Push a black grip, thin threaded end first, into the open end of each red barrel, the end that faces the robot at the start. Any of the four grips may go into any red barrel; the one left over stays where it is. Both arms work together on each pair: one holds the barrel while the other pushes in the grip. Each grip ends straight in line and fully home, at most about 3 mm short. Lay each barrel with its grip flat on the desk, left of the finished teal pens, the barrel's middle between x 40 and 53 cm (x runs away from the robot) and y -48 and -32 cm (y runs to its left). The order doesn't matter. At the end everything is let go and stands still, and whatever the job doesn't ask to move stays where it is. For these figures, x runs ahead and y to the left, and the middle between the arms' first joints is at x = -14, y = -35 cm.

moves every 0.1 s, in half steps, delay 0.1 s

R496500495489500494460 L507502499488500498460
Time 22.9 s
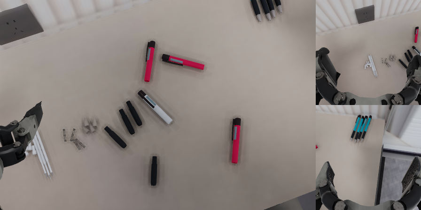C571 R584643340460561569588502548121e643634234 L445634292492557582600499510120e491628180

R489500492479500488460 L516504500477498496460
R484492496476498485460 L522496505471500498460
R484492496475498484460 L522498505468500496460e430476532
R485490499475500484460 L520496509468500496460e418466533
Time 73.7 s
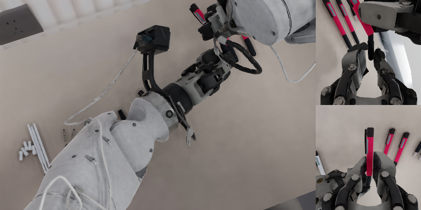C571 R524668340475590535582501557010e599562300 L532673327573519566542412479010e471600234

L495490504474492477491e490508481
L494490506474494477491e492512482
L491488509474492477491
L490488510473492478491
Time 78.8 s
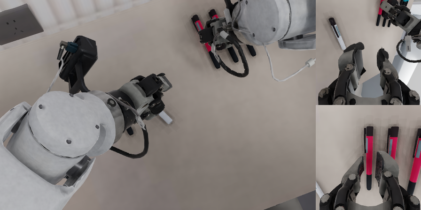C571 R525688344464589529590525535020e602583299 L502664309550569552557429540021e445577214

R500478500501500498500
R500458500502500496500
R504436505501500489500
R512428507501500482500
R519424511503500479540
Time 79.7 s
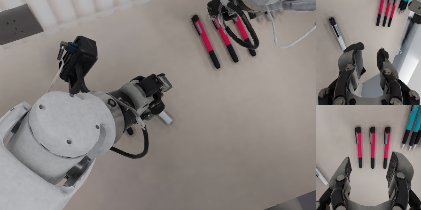C571 R533665347487594531594502534074e602566301 L502664309550569552557429540021e445577214

R501490503501500498505
hold
hold
hold
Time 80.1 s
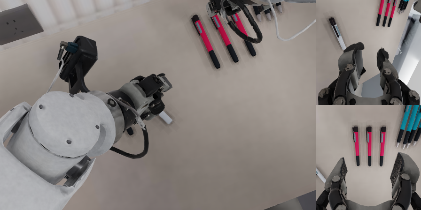C571 R533664347487594532594501535079e602564301 L502664309550569552557429540021e445577214

hold
hold
hold
hold
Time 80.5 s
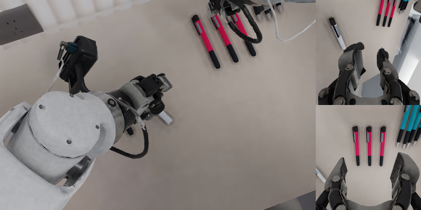C571 R533664347488594531594501535079e602564301 L502664309550569552557429540021e445577214

hold
hold
hold
hold
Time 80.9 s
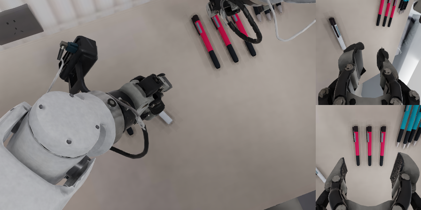C571 R533664347488594531594501535079e602564301 L502664309550569552557429540021e445577214

hold
hold
hold
hold
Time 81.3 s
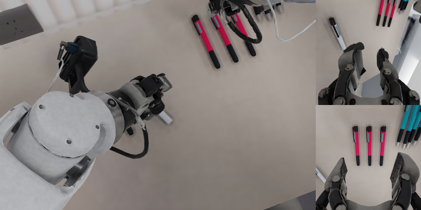C571 R533664347488594531594501535079e602564301 L502664309550569552557429540021e445577214

done
